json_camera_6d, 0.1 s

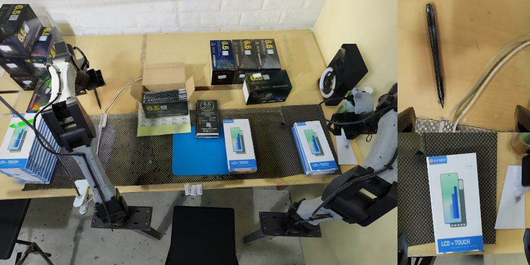R 483 -22 800, -4 8 100, 100 -4 4, 98. L -434 -187 1006, 4 11 99, 93 -37 0, 83. Camera 917, 0 -47 -88
{"right": {"position": [0.483, -0.022, 0.800], "rotation": [-0.044, -0.996, 0.077, 0.998, -0.041, 0.041], "gripper": 0.098}, "left": {"position": [-0.434, -0.187, 1.006], "rotation": [-0.363, -0.924, 0.120, 0.931, -0.365, 0.000], "gripper": 0.083}}

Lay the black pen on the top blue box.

{"right": {"position": [0.483, -0.022, 0.800], "rotation": [-0.045, -0.996, 0.076, 0.998, -0.041, 0.041], "gripper": 0.098}, "left": {"position": [-0.470, -0.197, 1.027], "rotation": [-0.393, -0.916, 0.081, 0.909, -0.374, 0.185], "gripper": 0.084}}
